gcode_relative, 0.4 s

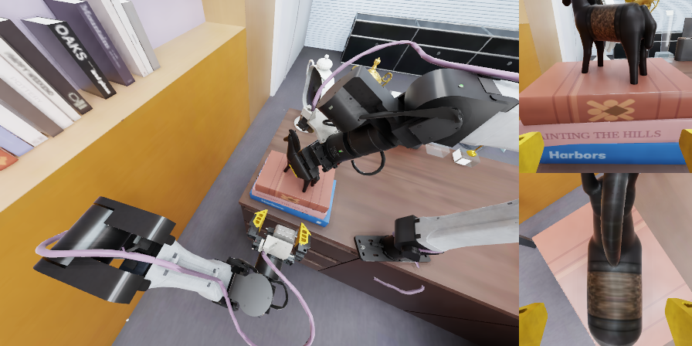R 164 -126 220, 40 36 -84, 64 -77 -3, 79. L 40 -67 115, 94 -35 1, -35 -94 -1, 91. Camera -107 -6 545, 57 0 -82, 2 -100 1

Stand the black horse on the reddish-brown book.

T1 G91 G1 X-22.2 Y-17.0 Z58.5 A0.1 B0.2 C0.2 S80.3
T2 G91 G1 X0.0 Y0.0 Z0.0 A0.0 B0.0 C0.0 S91.4
